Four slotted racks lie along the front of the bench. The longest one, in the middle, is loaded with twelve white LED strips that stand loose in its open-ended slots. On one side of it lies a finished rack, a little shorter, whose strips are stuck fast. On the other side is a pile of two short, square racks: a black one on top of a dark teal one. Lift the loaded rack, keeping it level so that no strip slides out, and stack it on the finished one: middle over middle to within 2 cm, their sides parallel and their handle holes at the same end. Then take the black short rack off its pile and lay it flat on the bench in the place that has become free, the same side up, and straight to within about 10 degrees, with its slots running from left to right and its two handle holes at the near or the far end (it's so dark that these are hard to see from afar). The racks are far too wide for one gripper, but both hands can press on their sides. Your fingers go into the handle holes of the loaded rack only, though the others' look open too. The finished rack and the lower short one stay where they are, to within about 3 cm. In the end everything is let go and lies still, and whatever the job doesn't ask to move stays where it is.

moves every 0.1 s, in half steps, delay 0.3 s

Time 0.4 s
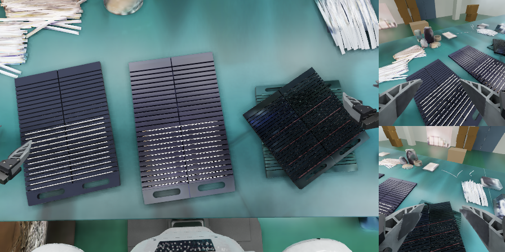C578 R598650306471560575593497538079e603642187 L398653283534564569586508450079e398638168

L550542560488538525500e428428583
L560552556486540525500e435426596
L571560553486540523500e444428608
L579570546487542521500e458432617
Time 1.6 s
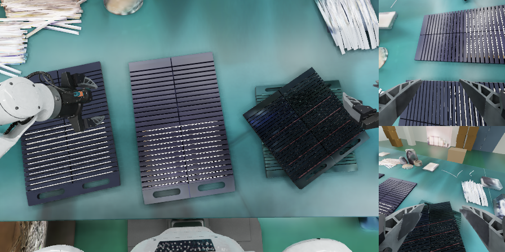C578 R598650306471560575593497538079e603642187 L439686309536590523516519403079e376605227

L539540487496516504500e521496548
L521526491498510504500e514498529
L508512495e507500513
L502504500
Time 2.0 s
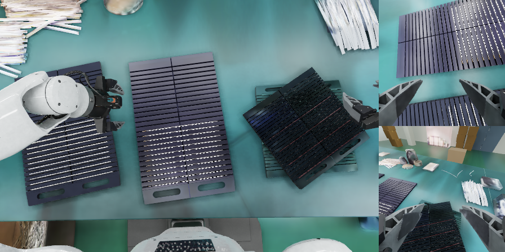C578 R598650306471560575593497538079e603642187 L450696307535593514499516401079e381602241

hold
hold
hold
R496500502500498500500e504496502
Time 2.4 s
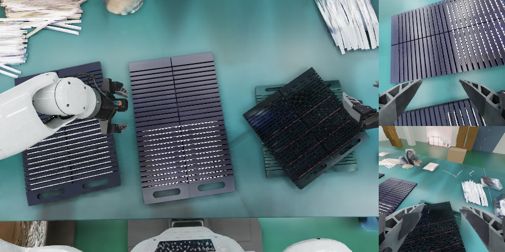C578 R598650306471560575593497538079e603642188 L451697306534593513497515401079e382602243

R487502507498492496500e514482507
R473506516494486494500e527462516
R456512521491478491500e540444527
R440520524487472489500e546430537
R426532525485466487500e549416551
R410544524481462489500e545408567
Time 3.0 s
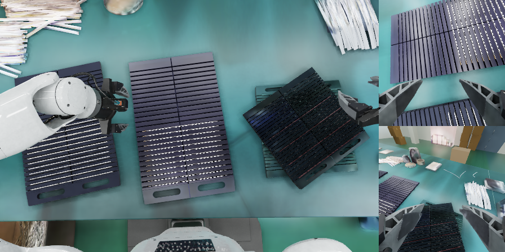C578 R592650308467563570589496546079e607635191 L451697306534593513496515401079e382602243

R401558517477462490500e538406583
R391570509474460492500e527408596
R384582496472460494500e515414609
R383590486472464496500e500424616
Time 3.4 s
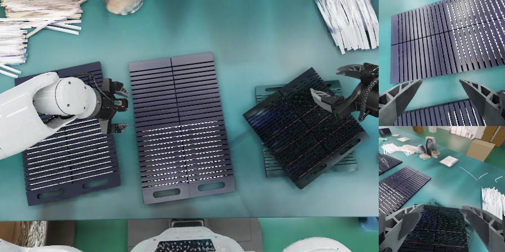C578 R575657313456572553574496567079e615619203 L451697306534593513496515401079e382602243

R382596474472466496500e486440621
R386596462470468498500e474452622
R395594455472472498500e464464618
R407588452474478498500e459478605
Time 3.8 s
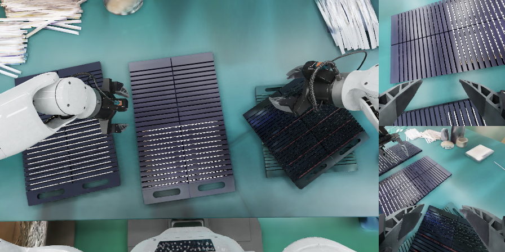C578 R551673312446580527555509583079e616604225 L451697306534593513496515401079e382602243

R419580448476480498500e458488591
R435564455482484499500e459496573
R452548463486490499500e468500552
R474530476492494499500e480502531
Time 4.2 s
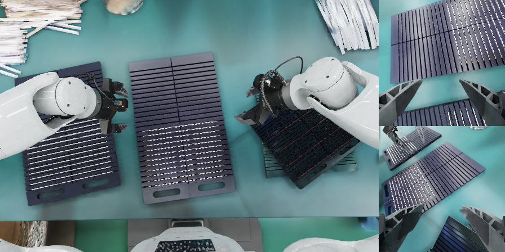C578 R531689303444583503540524588079e610599245 L451697306534593513496515401079e382602243

R491514489e491502513
R498506498
hold
hold
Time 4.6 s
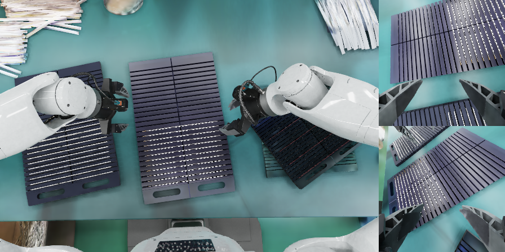C578 R525696298444583495536529589079e605598253 L451697306534593513496515401079e382602243

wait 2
R498512500 L502512500
R498524500 L504524502
R496530498 L506530500
R496530496e478488527 L506532498e516484527
R496528496e476482528 L504530498e518478529
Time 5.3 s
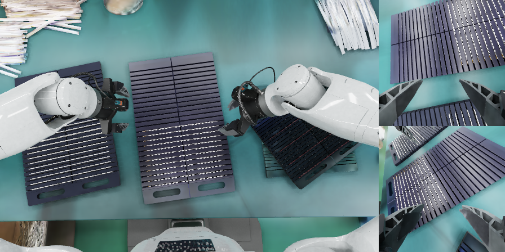C578 R524698298444583495536529589079e604598255 L451699307534593513496516401079e383602245

R502528498 L498528500
R498528500 L500530500
R498520498 L502520496
R494514498e479486521 L504516494e517482519
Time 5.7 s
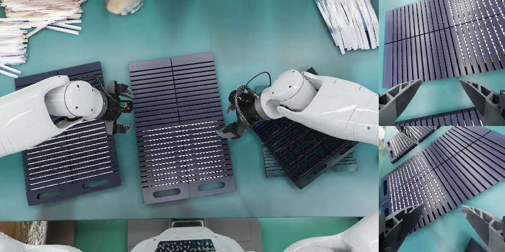C578 R523703298444583495536529589079e600598259 L453705307534593514496516401079e385600249

R492512499e474480524 L508512499e520476525
R496508500 L502508500
R496504500 L502504500
R494500502 L504502498
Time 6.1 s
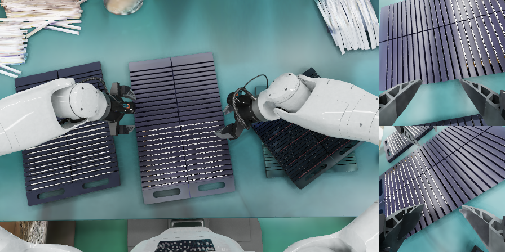C578 R522707297444582495536530588079e598597262 L454708307535593513496515401079e388600252

R492498499e483484513 L506502498e513484513
R490496497e481482515 L506500498498500498500e515480515
R490496495 L508496497
R488494495500498504500 L512496497
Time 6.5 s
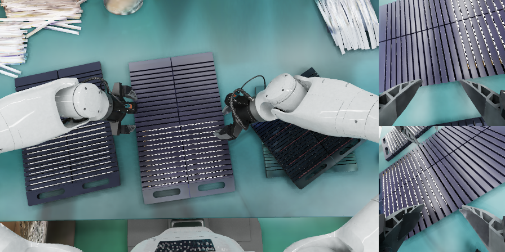C578 R521708298444583495537530588079e596596264 L455709307534593513497515401079e389598254

R486492495 L514494495500504496500
R484492495e487488509 L516494495
R484492493e483486511 L516494495e509486509
R482492493500496504500 L516492495e511484509
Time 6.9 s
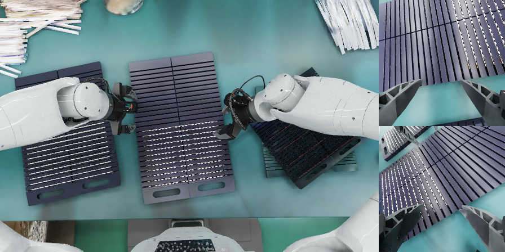C578 R521708298445583496537529588079e593593265 L455709307534593513496515401079e391595256

R482490493500496504500 L518492495
R480488493500496506500 L520490495498502494500
R478484493500496506500 L520488495496502494500
R476480492500496506500e490484503 L522482496496502494500
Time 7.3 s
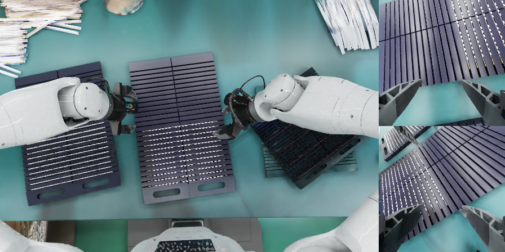C578 R521708298445583496537529588080e592592266 L455709307534593513496515401079e392594257

R476476492500496506500e490482503 L522478502496502494500
R476470492500496506500 L522474504494502494500e512482507
R474466492499496508500 L522470505495502492500e513480509
R473460490499496508500 L522464505497504492500
